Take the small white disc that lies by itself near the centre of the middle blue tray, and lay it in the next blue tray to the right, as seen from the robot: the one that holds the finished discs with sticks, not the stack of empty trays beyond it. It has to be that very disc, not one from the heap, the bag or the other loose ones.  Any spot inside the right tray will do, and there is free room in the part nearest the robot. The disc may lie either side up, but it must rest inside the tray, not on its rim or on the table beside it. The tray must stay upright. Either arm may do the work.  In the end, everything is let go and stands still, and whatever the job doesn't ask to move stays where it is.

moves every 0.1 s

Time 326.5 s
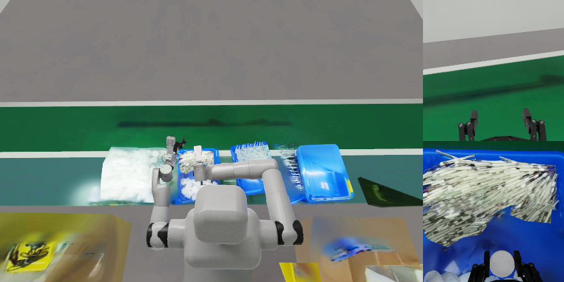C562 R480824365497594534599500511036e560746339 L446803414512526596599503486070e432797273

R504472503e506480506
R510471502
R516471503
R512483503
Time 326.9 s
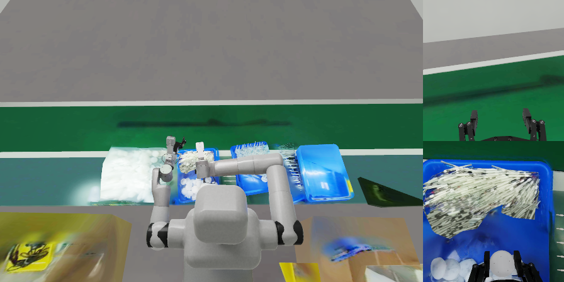C562 R484814364496594534599500511036e564738341 L446803414512526596599503486070e432797273

R505493504
R502499501
R501500500
hold
R515498499
R530495497
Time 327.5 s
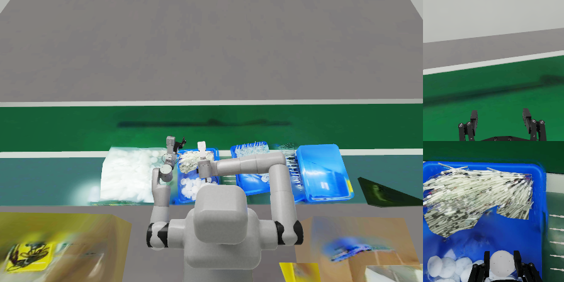C562 R486813364496594534599500512036e566736342 L446803414512526596599503486070e432797273

R531495498
R532495498
R535496497
R539496497
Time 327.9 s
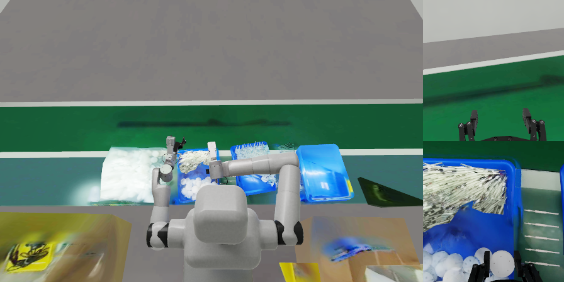C562 R501811362496594534599500511036e580733340 L446803414512526596599503486070e432797273

R526497498
R526498498
R531498497
R539498497
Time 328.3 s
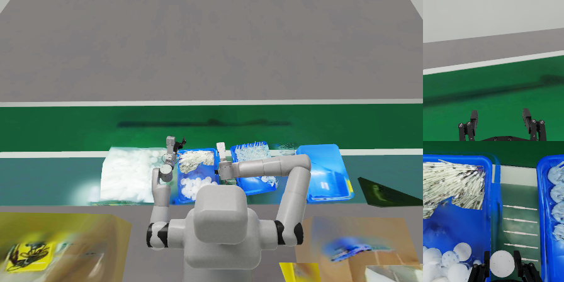C562 R510810361496594534599500511036e590732337 L446803414512526596599503486070e432797273

R526498498
R526499498
R531499496
R540500496
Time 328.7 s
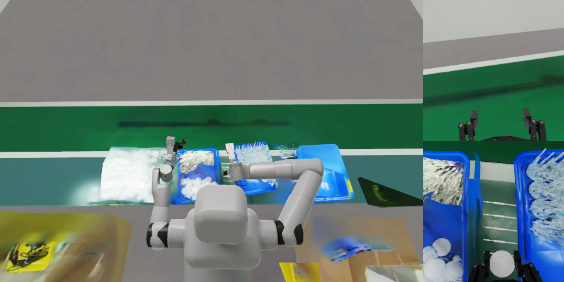C562 R524810360496594534599500512036e603730330 L446803414512526596599503486070e432797273

R527499498
R527500497
R531500496
R539501495
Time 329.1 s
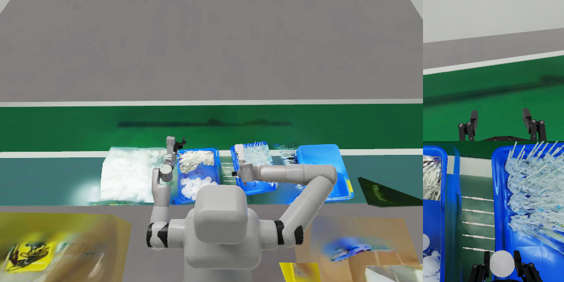C562 R534810358496594534599500512036e612728323 L446803414512526596599503486070e432797273

R526500498
R526506497
R530511496
R537514494
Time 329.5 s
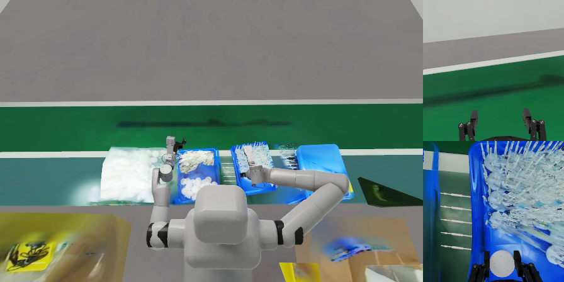C562 R547812357496594535599500512036e621727313 L446803414512526596599503486070e432797273

R524509495
R514518497
R508529498
R509530496
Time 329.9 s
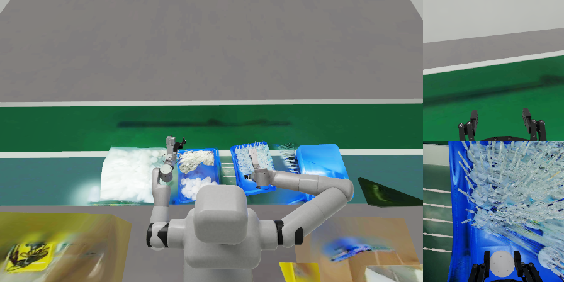C562 R552820357496594535599500511036e624729309 L446803414512526596599503486070e432797273

R505525496
R501523498
R500518498
R500511497
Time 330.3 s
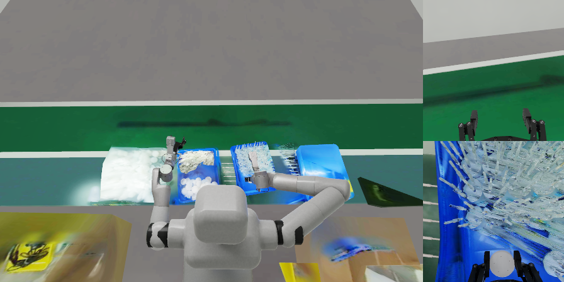C562 R553828356496594534599500511036e623731310 L446803414512526596599503486070e432797273

R500505499499500500514
R500502499499500500514
R500500500500500500511
hold
